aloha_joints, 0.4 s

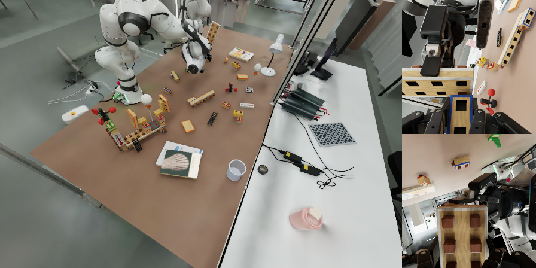R joints -25 29 64 -132 93 130 47, 343 -6 242, -23 96 -13, -94 -19 29, 64. L joints -93 14 21 -146 138 117 -97, 333 17 199, 82 -56 -12, -28 -20 -94, 32. Camera 865 -1173 860, -23 55 -80, 89 46 6
[-1.616, 0.237, 0.360, -2.544, 2.405, 2.050, -1.695, 0.36, -0.428, 0.513, 1.111, -2.302, 1.628, 2.267, 0.813, 0.72]

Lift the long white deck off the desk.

[-1.616, 0.279, 0.353, -2.494, 2.398, 2.034, -1.699, 0.00, -0.398, 0.534, 1.105, -2.286, 1.627, 2.282, 0.807, 0.26]
